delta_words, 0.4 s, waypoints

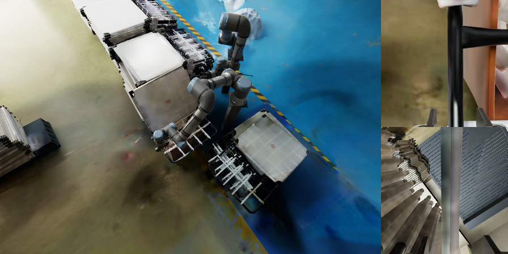R 62 1282 1144, -88 -12 -46, 44 -57 -69, 59. L -225 1523 540, -1 100 0, 81 1 58, 45. Camera 1934, 1 89 45, 100 -2 0

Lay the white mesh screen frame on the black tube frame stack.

R left 60 up 7 near 30 tipaway 0 close 1 L left 3 down 54 tipaway 0 close 1
